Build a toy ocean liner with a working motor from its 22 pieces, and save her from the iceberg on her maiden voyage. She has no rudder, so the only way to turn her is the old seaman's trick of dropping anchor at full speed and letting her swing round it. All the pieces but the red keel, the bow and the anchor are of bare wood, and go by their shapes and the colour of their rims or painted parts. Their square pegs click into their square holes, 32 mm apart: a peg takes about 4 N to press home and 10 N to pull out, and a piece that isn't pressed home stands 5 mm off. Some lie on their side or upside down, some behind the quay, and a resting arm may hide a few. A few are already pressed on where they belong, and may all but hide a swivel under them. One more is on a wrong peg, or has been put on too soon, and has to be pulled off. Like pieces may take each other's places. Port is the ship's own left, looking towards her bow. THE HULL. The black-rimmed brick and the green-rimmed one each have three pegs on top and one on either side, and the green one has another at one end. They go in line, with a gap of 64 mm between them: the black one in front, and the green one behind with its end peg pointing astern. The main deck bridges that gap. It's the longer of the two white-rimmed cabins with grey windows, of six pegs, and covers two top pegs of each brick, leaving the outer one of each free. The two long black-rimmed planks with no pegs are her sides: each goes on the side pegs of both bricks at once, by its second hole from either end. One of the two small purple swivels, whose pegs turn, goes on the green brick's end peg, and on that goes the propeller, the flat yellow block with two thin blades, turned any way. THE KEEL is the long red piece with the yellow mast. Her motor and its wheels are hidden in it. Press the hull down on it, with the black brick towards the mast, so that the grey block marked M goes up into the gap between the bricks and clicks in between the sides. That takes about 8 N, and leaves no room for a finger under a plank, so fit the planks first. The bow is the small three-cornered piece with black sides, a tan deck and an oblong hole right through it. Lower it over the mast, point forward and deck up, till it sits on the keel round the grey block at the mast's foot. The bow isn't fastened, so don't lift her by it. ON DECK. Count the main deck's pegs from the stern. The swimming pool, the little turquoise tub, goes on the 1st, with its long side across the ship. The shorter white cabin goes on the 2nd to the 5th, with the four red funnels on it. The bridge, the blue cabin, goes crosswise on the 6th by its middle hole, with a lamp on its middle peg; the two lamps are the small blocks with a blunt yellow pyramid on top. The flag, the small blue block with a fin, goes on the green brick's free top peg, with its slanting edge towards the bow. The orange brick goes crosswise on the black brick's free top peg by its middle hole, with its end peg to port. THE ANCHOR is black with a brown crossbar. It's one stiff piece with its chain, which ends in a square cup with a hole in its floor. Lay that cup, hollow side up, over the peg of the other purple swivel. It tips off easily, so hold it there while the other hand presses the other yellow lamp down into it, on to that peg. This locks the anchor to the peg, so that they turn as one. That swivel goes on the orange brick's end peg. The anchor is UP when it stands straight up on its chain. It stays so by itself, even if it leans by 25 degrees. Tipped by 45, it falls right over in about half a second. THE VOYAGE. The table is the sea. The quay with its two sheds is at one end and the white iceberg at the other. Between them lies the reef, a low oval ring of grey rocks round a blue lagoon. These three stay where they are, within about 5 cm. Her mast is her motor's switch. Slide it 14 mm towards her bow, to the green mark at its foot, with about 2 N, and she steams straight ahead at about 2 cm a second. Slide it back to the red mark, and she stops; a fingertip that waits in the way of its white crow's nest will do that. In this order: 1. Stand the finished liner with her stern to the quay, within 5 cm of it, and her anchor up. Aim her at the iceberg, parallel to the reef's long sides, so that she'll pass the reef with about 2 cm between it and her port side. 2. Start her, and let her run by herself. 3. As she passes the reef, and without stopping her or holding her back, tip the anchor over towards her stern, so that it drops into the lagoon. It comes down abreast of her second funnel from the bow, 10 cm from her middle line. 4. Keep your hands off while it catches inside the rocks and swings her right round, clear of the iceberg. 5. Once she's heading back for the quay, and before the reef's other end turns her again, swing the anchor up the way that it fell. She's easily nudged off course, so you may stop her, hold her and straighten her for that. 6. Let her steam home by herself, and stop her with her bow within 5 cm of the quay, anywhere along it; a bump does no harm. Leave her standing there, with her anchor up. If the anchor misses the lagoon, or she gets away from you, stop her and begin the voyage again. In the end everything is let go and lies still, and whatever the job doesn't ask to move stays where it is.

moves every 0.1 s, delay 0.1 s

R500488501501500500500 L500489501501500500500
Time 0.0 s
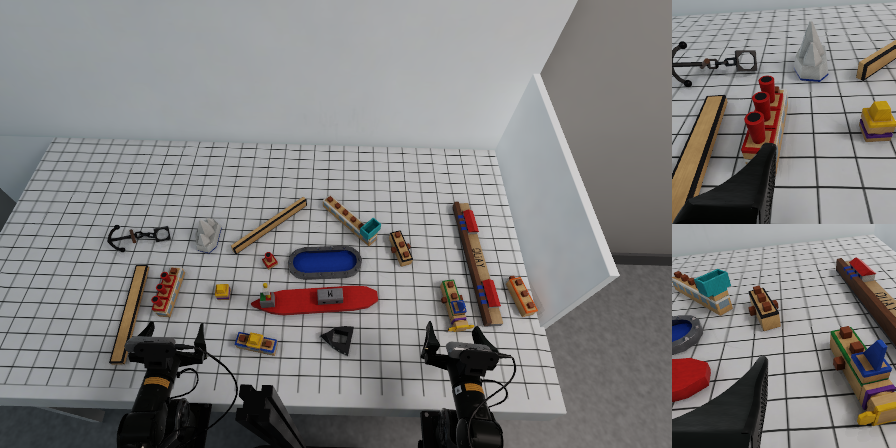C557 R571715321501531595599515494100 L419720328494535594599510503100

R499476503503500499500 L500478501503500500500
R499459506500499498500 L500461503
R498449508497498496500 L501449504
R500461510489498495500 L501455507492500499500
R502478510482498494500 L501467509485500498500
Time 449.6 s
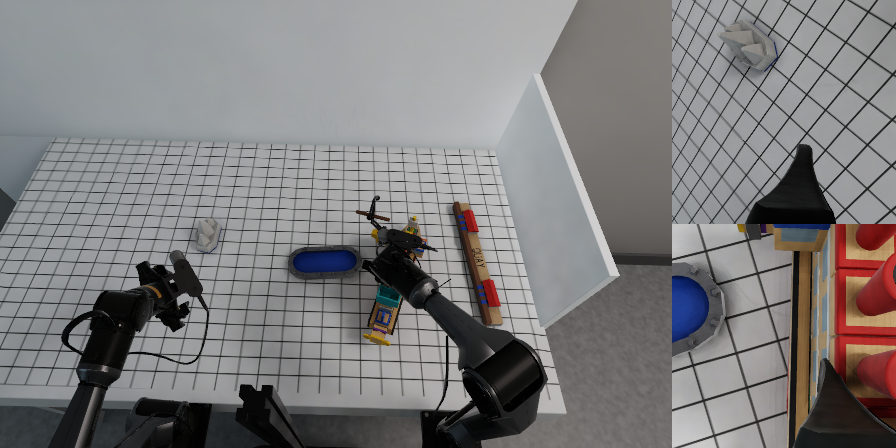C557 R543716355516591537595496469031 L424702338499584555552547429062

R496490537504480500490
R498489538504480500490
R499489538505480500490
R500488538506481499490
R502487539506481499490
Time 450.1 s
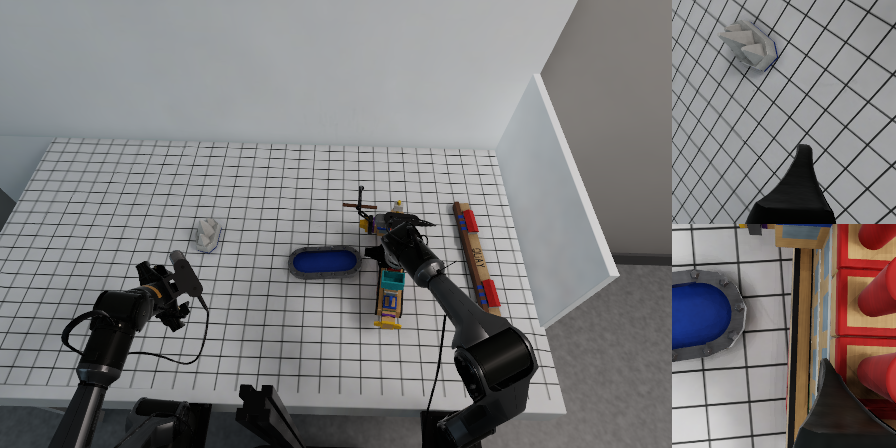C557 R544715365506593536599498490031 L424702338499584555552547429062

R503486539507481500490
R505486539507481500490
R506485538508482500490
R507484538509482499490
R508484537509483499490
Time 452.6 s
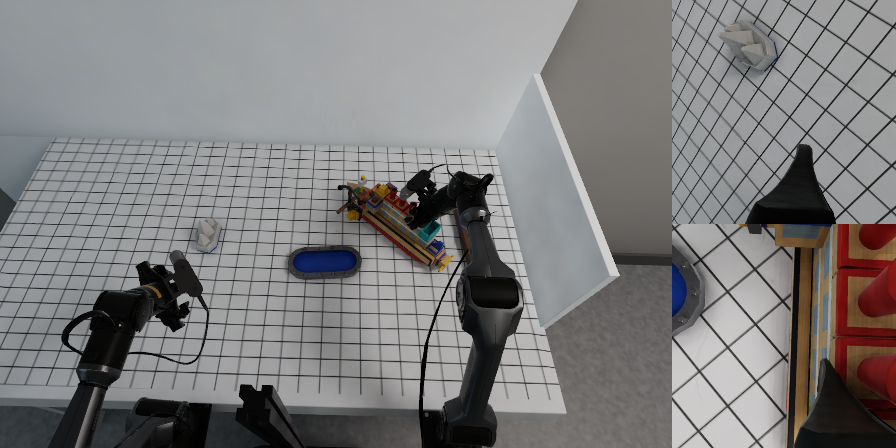C557 R558719397465589529569504572031 L424702338499584555552547429062

R503490508507500501490
R503489508507501501490
R502489508507501500490
R502489508506501500490
R502489508506501500490
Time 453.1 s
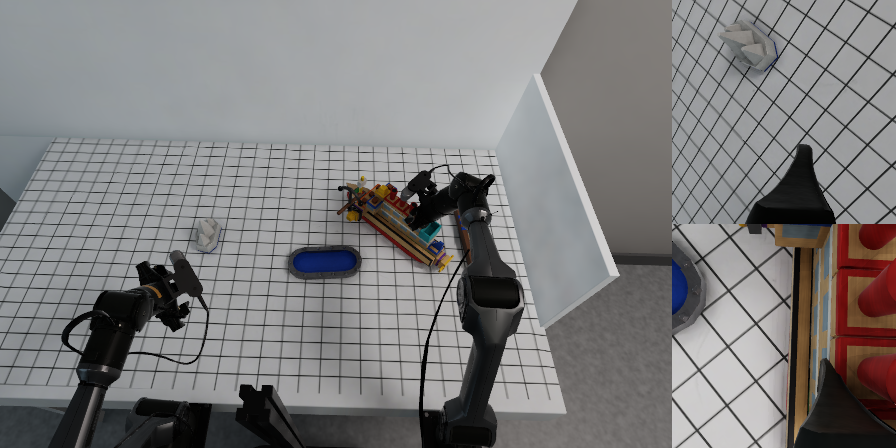C557 R558719397464589529568504573031 L424702338499584555552547429062

R502489508506501500490
R502489508506501500490
R502489508506501500490
R502489508506501500490
R502489508506501500490
R502490507506502500490
R502490506505502500490
R502491505504501500490
R501491505504501500490
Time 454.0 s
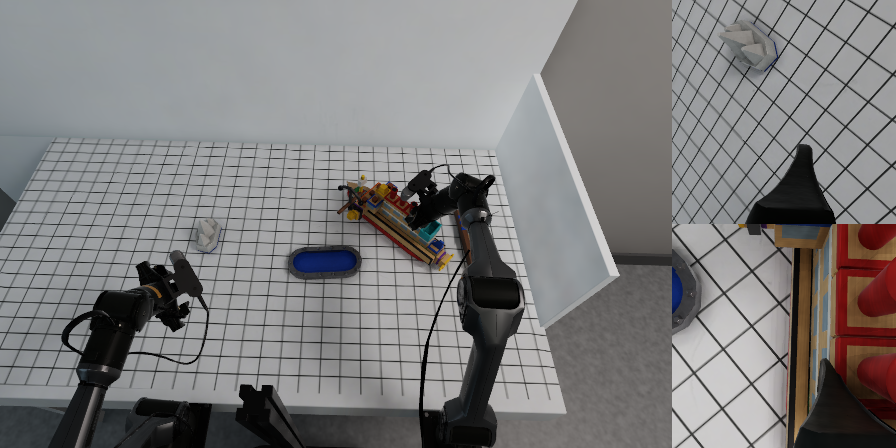C557 R558719397465588531569502573031 L424702338499584555552547429062

R501491504504501500490
R501491504503501500490
R501491504503501500490
R501491504503501500490
R501491504503501500490
R501490504503501500490
R501490504503501500490
R501491504503500500490
R501491507
R501491510502499499490
R500494509
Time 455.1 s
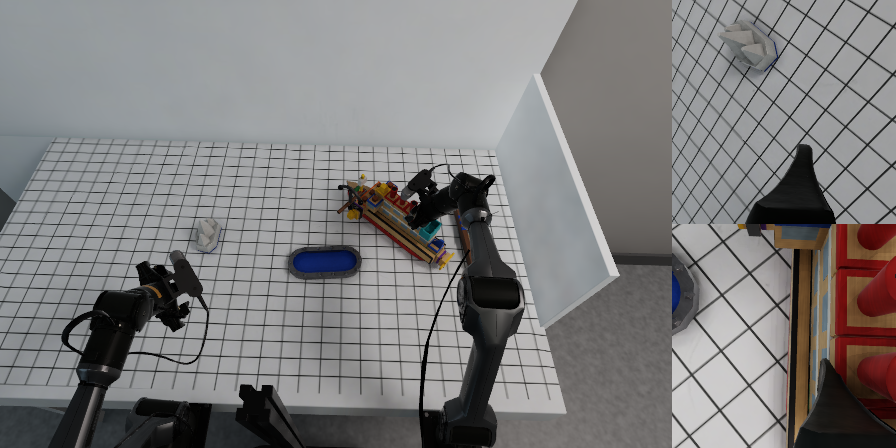C557 R558718399465588532569501573031 L424702338499584555552547429062

R501499505
R501503501
R500505501
R500503501
R500502501
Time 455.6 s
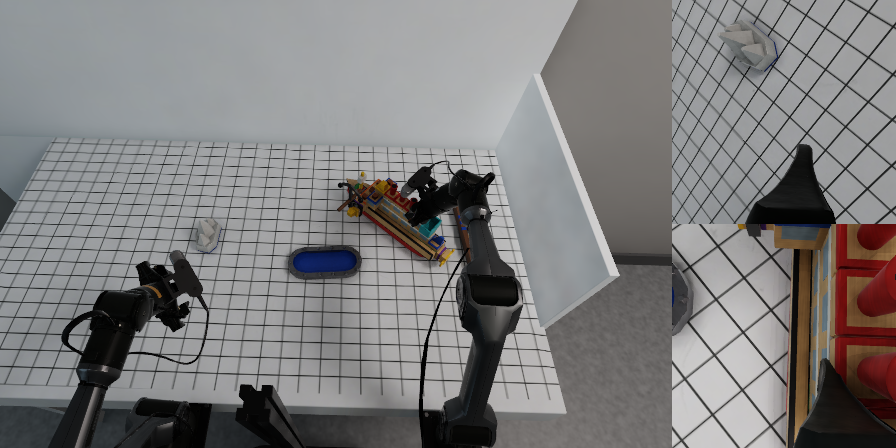C557 R558719400465588532568501573031 L424702338499584555552547429062

R500500502501501499535
R500499502501501499535
R500501500500500499524
R501516495495499499505
R502524492493499498500
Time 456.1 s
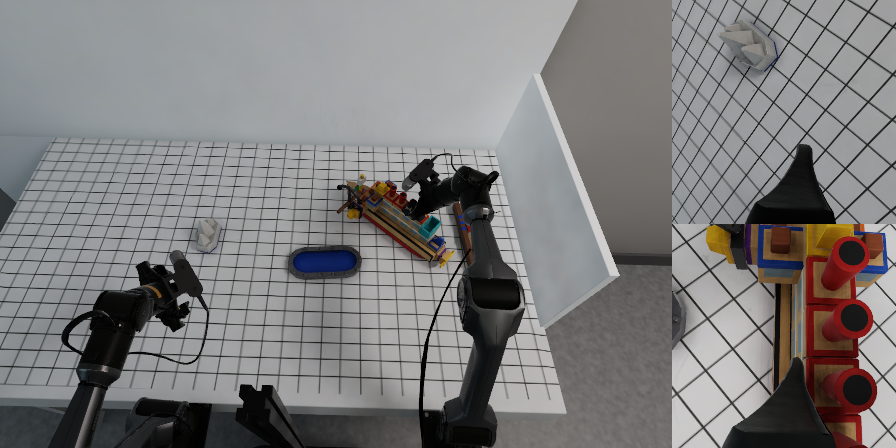C557 R558712403464585539569496572064 L424702338499584555552547429062

R502525492492499498500
R502525492492499498500
R502525492492499498500
R502525492492499498500
R505519489492499498500
R508513486492499498500
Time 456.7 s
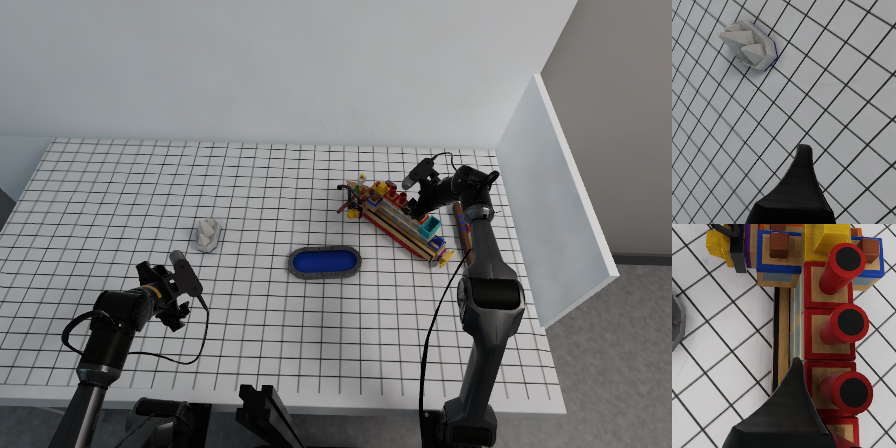C557 R558711403464584540569495572064 L424702338499584555552547429062

R510507483492499498500
R513503481492499498500
R512505482492499498500
R510509484491499498500
R507516487491499498500
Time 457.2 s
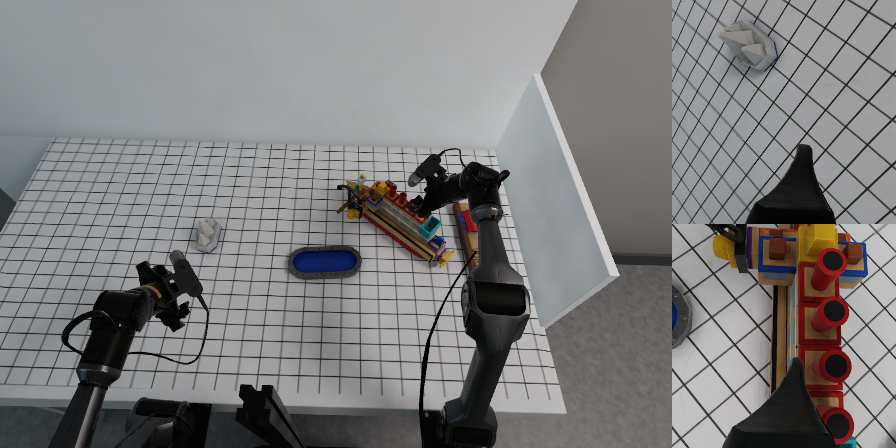C557 R561704400464584541569495572064 L424702338499584555552547429062

R506521488491499498500
R505523490491499498500
R505524490491499498500
R505524490491499498500
R505525490491499498500
R505524490491500498500
R505524490491500498500
R505525490491499498500
R505525490491499498500
R505525490491499498500
R505525490491500498500
R505525490491500498500
R500500500500500500500
hold
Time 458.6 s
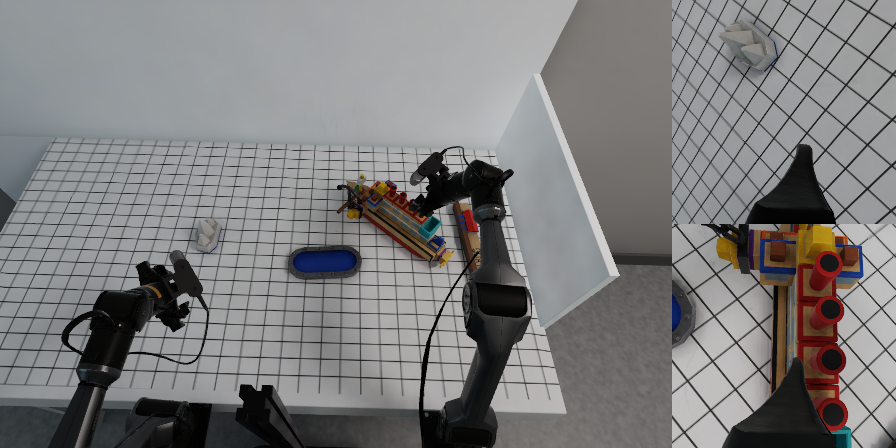C557 R561702400464584541569494572064 L424702338499584555552547429062

R501504499
R503515497495500499500
R504522496493500498500
R504524495493500498500
R504525495493500498500
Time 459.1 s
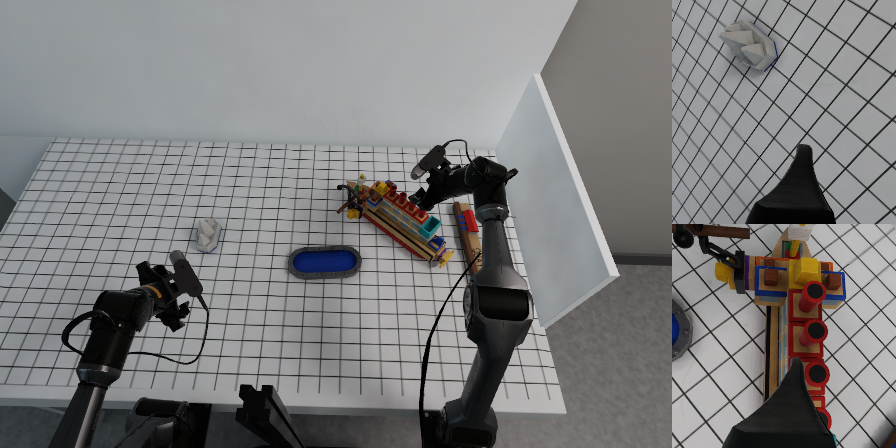C557 R560696401463581546569491571064 L424702338499584555552547429062

R504525495493500498500
R504526494492500498500
R504526494492500498500
R504526494492499498500
R504526494492499498500
R504526494492500498500
R504527494492500498500
R504526494492500498500
R504526494492500498500
R500517499493502498460
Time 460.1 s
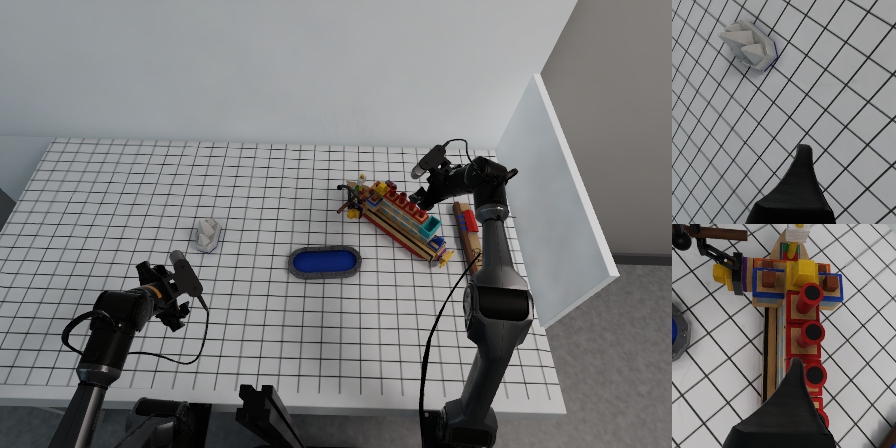C557 R560696402463580547570490571064 L424702338499584555552547429062

R497508504495505497460
R494507494492511496460
R493514480488516495469
R497525467485519493482
R503531462485520492500
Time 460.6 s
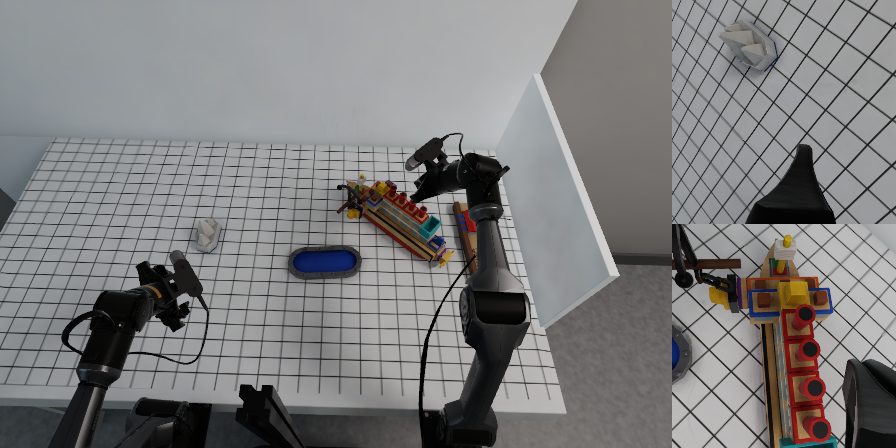C557 R556690399472582551579490560000 L424702338499584555552547429062

R508540461486520491500
R512545461486520491500
R515550462488520490500
R516552464489519489500
R515546472491514490500
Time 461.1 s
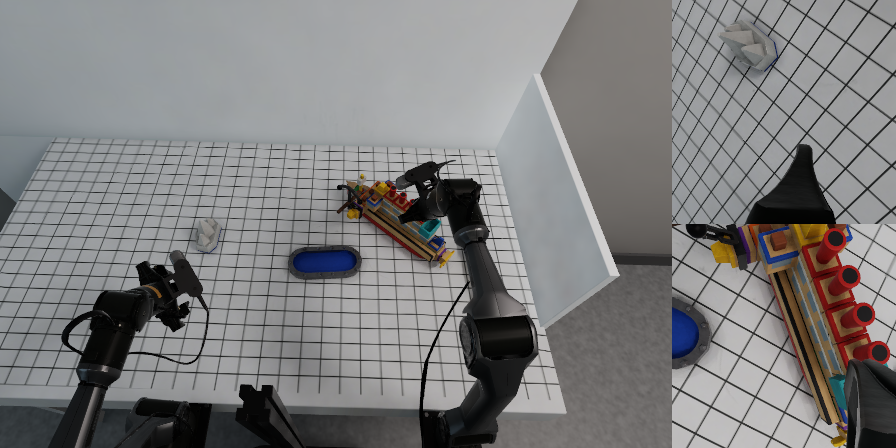C557 R557698384491588547592489538000 L424702338499584555552547429062

R515547475492512490500
R515550474493511490500
R515551475494511490500
R515554477495509490500
R514556478496508489500
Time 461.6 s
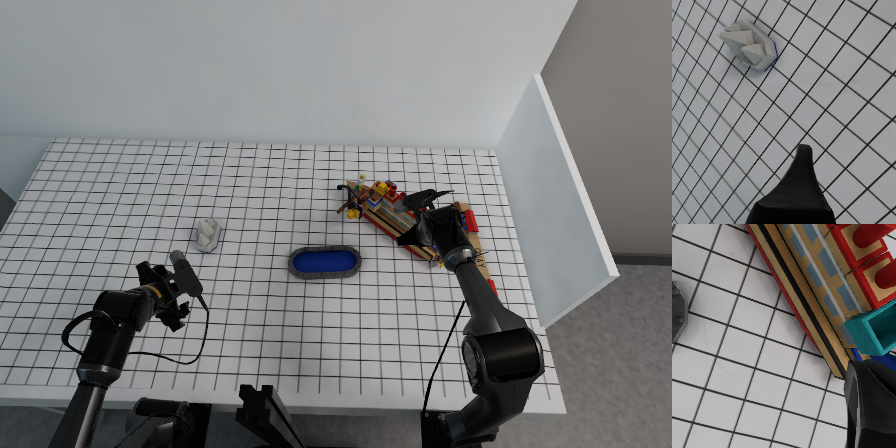C557 R560711375505589545596483522000 L424702338499584555552547429062

R512554480496506490500
R511555483496504491500
R509555486496502492500
R508556487495501493500
R508546488494500493500
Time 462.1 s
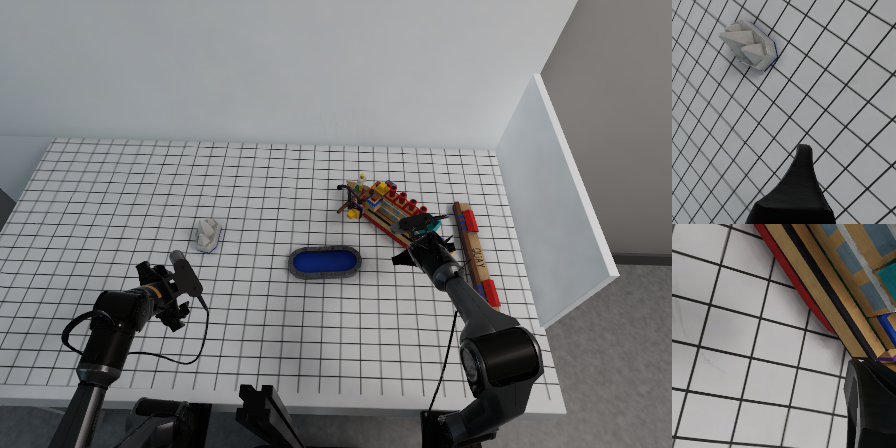C557 R561725371513587547596478514000 L424702338499584555552547429062

R509543489493499494500
R510541490493498494500
R510542490493498494500
R510541489492498494500
R511538489492499494500
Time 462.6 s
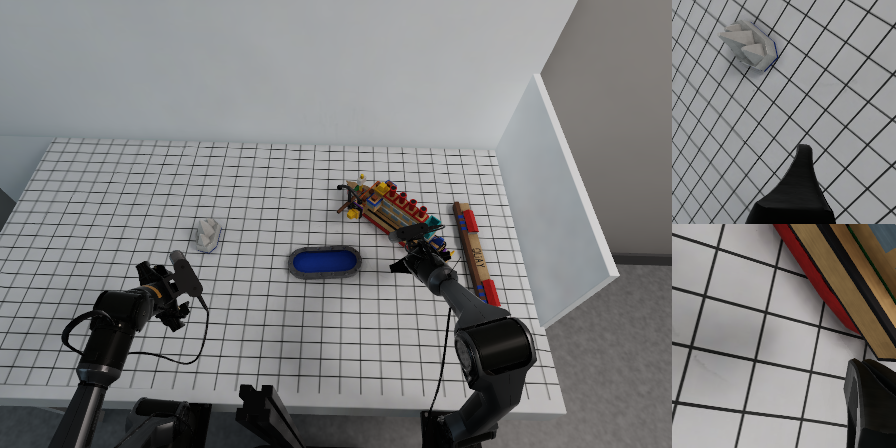C557 R561733371513587548596477515000 L424702338499584555552547429062

R511533489492499494500
R512532489492499494500
R513531489492499495500
R514532489492499495500
R515532489492499494500
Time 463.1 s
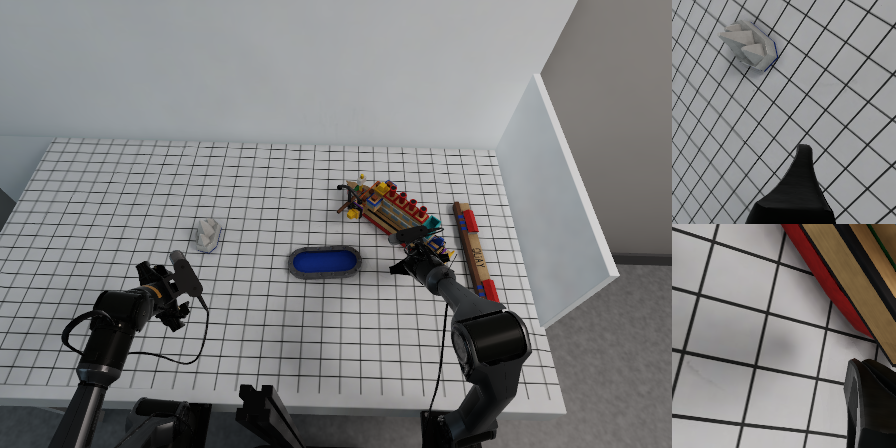C557 R562736372513587548596478514000 L424702338499584555552547429062

R514530488492498494500
R512527487492498494500
R511525486492498494500
R510525486492498494500
R510525485491499494500
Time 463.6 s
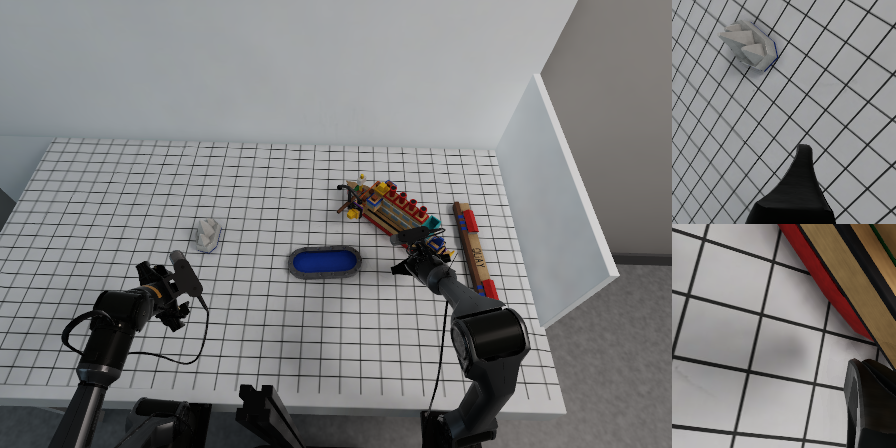C557 R563737373512587549596478515000 L424702338499584555552547429062

R510525485491499494500
R510525485491499494500
R510524485491499494500
R510524486492499494500
R510524486492499494500
R510524485492499494500
R510524485491499494500
R510524485491498494500
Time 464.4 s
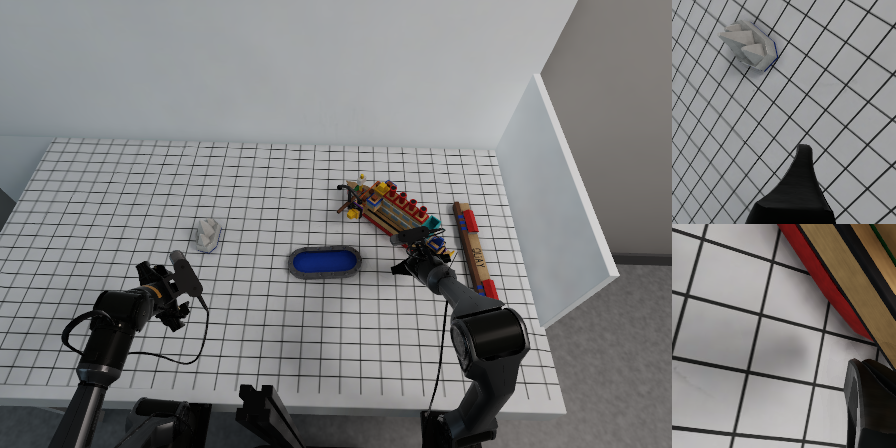C557 R563738373513587549596478514000 L424702338499584555552547429062

R510524485491498494500
R500500500500500500500
hold
R501503498
R504512494496499497500
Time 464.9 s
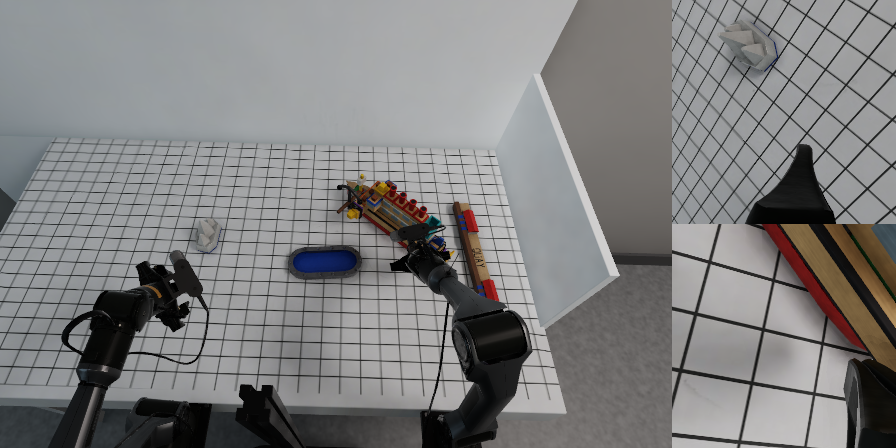C557 R561734375510585552597480513000 L424702338499584555552547429062

R507517491494499496500
R507517490494499495500
R507517490494499495500
R507517491494498495500
R507518490494498495500
R507518490494498495500
R507518490494499495500
R507518490494499495500
R507518490494499495500
R507518490494498495500
R507518490494498495500
R507517490494498495500
R508518490494499495500
R508518490494499495500
R508518490494499495500
R508518490494498495500
R508518490494498495500
R507517490494499495500
